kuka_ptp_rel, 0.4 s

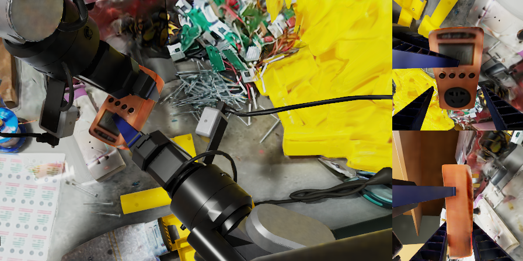R joints -15 -15 53 -110 38 38 37, 407 94 145, 86 44 -24, -8 -34 -94, 34. L joints -64 33 -26 -72 72 98 -86, 449 70 163, -8 -34 -94, 67 68 -30, 84. Camera 144 41 843, 31 -7 -95, -22 -98 0

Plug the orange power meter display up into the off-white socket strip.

R: PTP_REL {A1 -0.02, A2 -0.02, A3 -0.01, A4 -0.01, A5 -0.06, A6 -0.01, A7 -0.02}
R: GRIP(0.0)
L: PTP_REL {A1 -0.73, A2 2.52, A3 -4.42, A4 -0.91, A5 3.57, A6 -3.49, A7 -1.02}
L: GRIP(28.5)
